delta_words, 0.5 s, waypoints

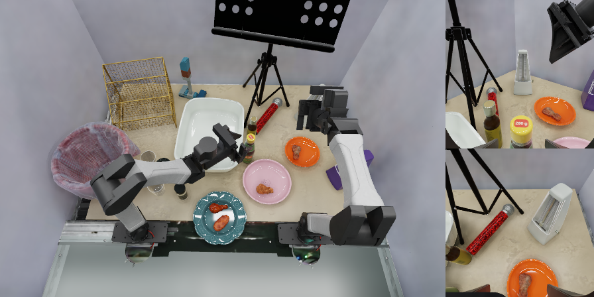R 308 724 507, 0 67 75, 100 1 -1, 74. L 79 785 465, 80 9 60, 60 0 -80, 62. Camera 954, 0 87 49, 100 0 0

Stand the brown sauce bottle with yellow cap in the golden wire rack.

R right 0 L right 21 up 2 away 16 tipaway 0 close 1
